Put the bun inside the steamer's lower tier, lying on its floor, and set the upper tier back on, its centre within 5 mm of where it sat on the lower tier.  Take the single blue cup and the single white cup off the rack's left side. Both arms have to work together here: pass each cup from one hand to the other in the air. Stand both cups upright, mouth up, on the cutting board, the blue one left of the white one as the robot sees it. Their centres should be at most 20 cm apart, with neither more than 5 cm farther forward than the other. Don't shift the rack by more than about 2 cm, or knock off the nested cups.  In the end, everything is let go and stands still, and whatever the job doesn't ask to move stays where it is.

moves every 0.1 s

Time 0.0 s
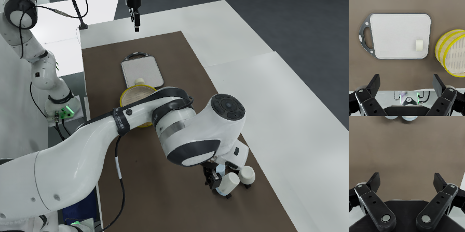C556 R519668305497600497532499405088e410613265 L443663497491599495531498405088e340612456

R492504512500500500460 L499507497500500500483
R485507525501500500460 L499515494500500500483
R484508525501500500460 L499515494500500500485
R480509531501500500475 L499519493
R476510533502500499490 L498520491501499498500
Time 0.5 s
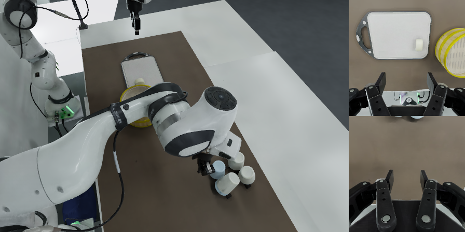C556 R515670313496600497533498406048e409613266 L443667496490599495530498405072e339611456

R473510537 L497522490501499497500
R476507528 L496517491501498497500
R474507529503500499500 L493517489501498497500
R473507530504500499500 L493519488502498497500
R470508535504500500500 L493523487502498497500
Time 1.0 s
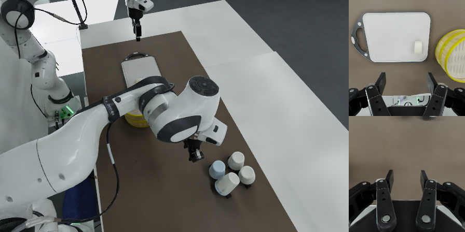C556 R509674324497600497534499406048e407612267 L444674494491599495530498405072e338611455

R474506528504500500500 L493518489501498497500
R473507529504500500500 L492519489501498497500
R472507531504501500500 L492520489502498497500
R470509535504501500500 L493523487502498497500
R474506528504501500500 L493518489502498497500
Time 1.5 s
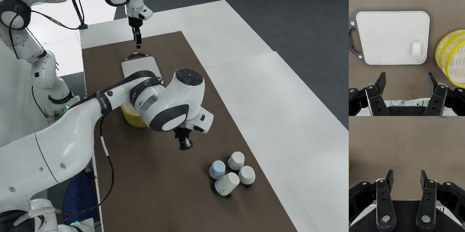C556 R500678338496600499536500407048e405612269 L443684490492600496531498405072e335610454

R473506529504500499500 L493519489502498497500
R473507531504500500500 L493519490502498497500
R470508535505500500500 L493522489502498497500
R475506528504501500500 L493517491502498497500
R475507529504501500500 L493518490502498497500
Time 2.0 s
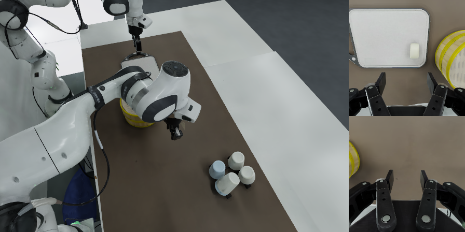C556 R492682349496600501537502407048e404612270 L443692486493600496531499405072e333610453

R474507531504501500500 L493519490502498497500
R471509536504501500500 L493522489502498497500
R476507529504501500500 L493517491501498497500
R476508531504500501500 L493518490502498497500
R477509533504500501500 L494519490502498496500
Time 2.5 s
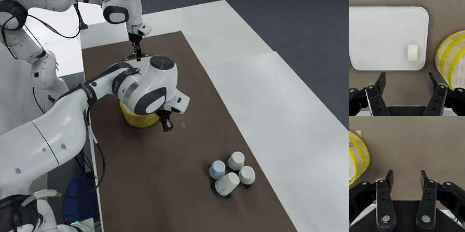C556 R484684360497600503538504408048e403612272 L442701483495600497532499405072e332610452

R475511538504500501500 L494522489502498496500
R480510532503501501500 L494516491501498497500
R479511534503501502500 L493517491501498497500
R479511536503501502500 L494518491501498497500
R477512541504500501500 L495522490502498497500
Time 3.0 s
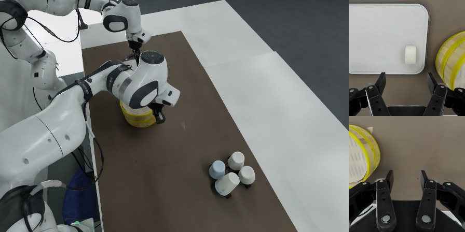C556 R476688372497600505539506408048e404613274 L441709481496600498532499405072e331610452

R481508534503500501500 L495517491501498497500
R480509535503500501500 L495518492501498497500
R481509537503500501500 L496520494501498497500
R479510542503500501500 L496523494501498497500
R484508535503501501500 L497519494501498497500
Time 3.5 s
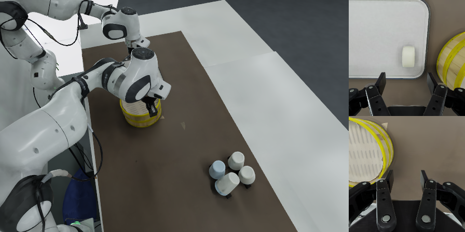C556 R468692383496600507540508409048e405614278 L440716479498600499532499405072e332610452

R485514534 L498520495501498498500
R487519533503500501500 L499522495
R486525535 L500526496
R489520528 L502522497
R492525523 L503521498
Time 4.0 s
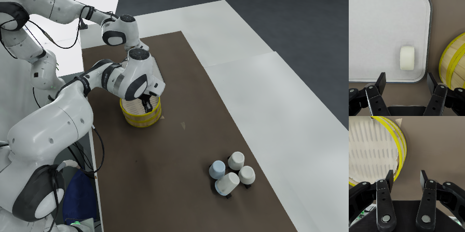C556 R461701394494599510541511409048e408616283 L439725477499600499532499405072e333610452

R496526517 L503519498
R498527514 L503518498
R499527511 L503516498
R499522508 L503513498
R500518506500500497500 L503511499
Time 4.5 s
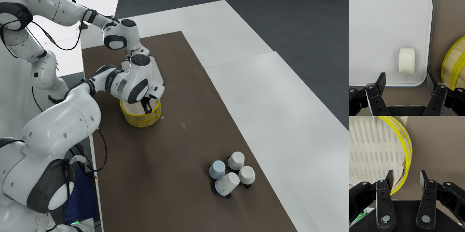C556 R459710399492599510540513409048e411619287 L439730477498600499532500405072e335611452

R501514504500500497500 L503510499
R502512503500500497500 L503509499
R502511502500500497500 L503509499
R502511502500500497500 L503509499
R501511502500500497500 L503509499
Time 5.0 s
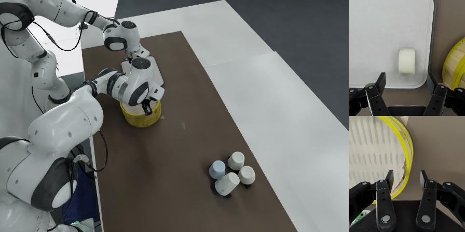C556 R459714399492599511540513409048e412619288 L439732477498600499532500405072e336611453

R501511502499500497500 L503509499
R501509502499500497500 L504507499
R502506502500501497500 L504506499
R502503502500501497500 L503504499
R502502501500501497500 L503504499
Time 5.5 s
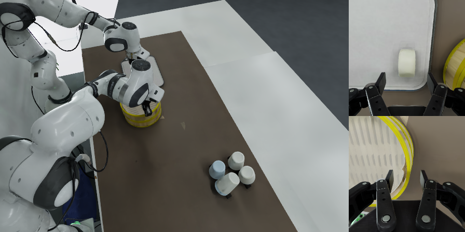C556 R459717400492599511540513409048e413620289 L439733477498600499532500405072e337611453

R502501500500500497500 L503503499
R502501500500500497500 L503503499
R502501500500500497500 L503503499
R502501500500500497500 L503503499
R502501500500500497500 L503503499
L503503499
L502503499
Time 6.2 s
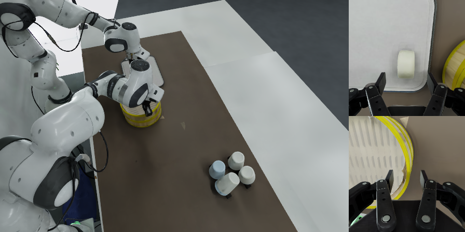C556 R459717400494599511541512409048e413620289 L439734477499600499534500406072e337611453

L501502500
hold
hold
hold
hold
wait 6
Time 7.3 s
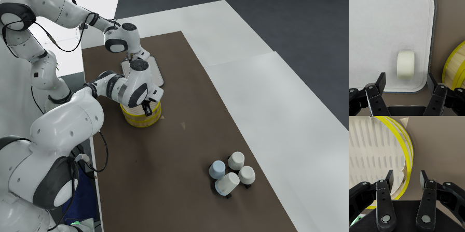C556 R459717400495599511541512409048e412620288 L440734477499600499534500406072e338611453

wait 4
R500509500 L499509501
R500518500 L499519502500501499500
R499525502 L498528502
R500530503 L498533502
R501530505 L499530502
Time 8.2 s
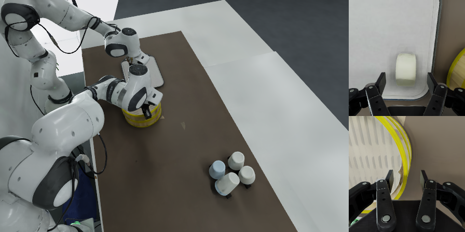C556 R458722399495599511540512409048e412620289 L439742477500600500534500406072e341612454

R501528508 L500526502
R502521508500500500460 L501516502500502501460
R502514509500500500460 L500507502500502501460
R502508508500500500460 L501501502500502500460
R501505508500500500467 L501498502500502500460
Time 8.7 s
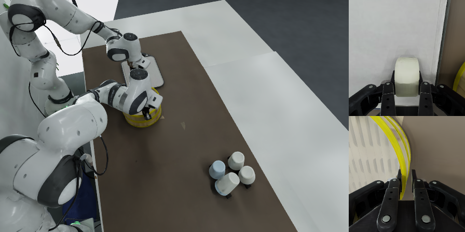C556 R458727399496599510540511409013e414621290 L439748477500600500534500406032e346613455

R501505508500500501482 L502497502500502500464
R502505506500500501491 L501497502500502500471
R502505506500500501491 L501497502500502500475
R502505506500500501491 L501497502500502500475
R502505506 L501497502500502500475
R502505506 L501497502
R502505506 L501497502
R502505506 L501497502
